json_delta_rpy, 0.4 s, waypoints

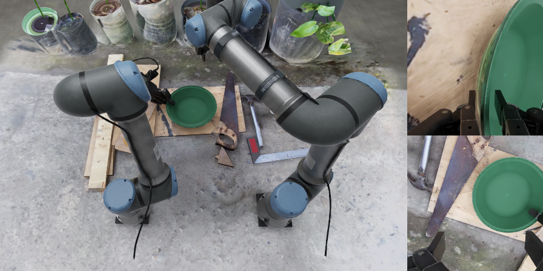R 526 -28 364, 0 0 -100, -41 91 0, 88. L 511 178 53, -13 -72 -68, -11 -67 73, 25. Camera -196 4 1071, 46 0 -89, 2 -100 1

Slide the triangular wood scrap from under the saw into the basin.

{"right": {"position": {"x": -0.6, "y": -0.1, "z": 0.4}, "rotation": {"roll": 0.1, "pitch": 0.1, "yaw": -0.1}}, "left": {"position": {"x": 2.7, "y": 12.4, "z": 14.0}, "rotation": {"roll": -0.1, "pitch": -0.7, "yaw": -0.3}, "grip": 0.41}}
